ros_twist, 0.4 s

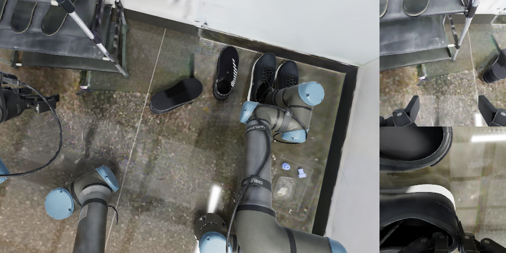R 604 -352 107, -2 25 -97, -100 4 3, 14. L 374 359 422, 47 -2 -88, 1 -100 3, 88. Camera 336 -112 1079, 9 3 -100, 27 -96 0

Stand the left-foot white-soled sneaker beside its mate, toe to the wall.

right_twist: {linear: {x: 0.004, y: 0.002, z: -0.018}, angular: {x: 0.00, y: 0.00, z: 0.00}}
right_gripper: {position: 0.000}
left_twist: {linear: {x: 0.000, y: 0.000, z: 0.000}, angular: {x: 0.00, y: 0.00, z: 0.00}}
left_gripper: {position: 0.088}
